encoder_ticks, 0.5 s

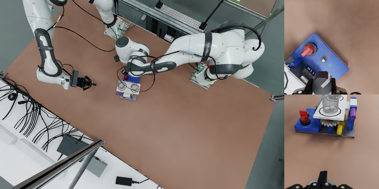R joints -21 48 34 -89 24 109 -124, 587 -286 105, -39 69 -61, 87 49 -1, 2. L joints -28 35 -38 -92 26 117 38, 352 -54 168, 2 2 -100, -92 38 -1, 32. Camera 594 201 971, -16 -10 -98, -51 86 -1
1809,2598,2439,1038,2317,3287,639,2,1728,2443,1617,1001,2348,3383,2479,32

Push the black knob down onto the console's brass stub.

1809,2598,2439,1038,2317,3287,639,2,1712,2522,1641,1004,2390,3456,2475,0
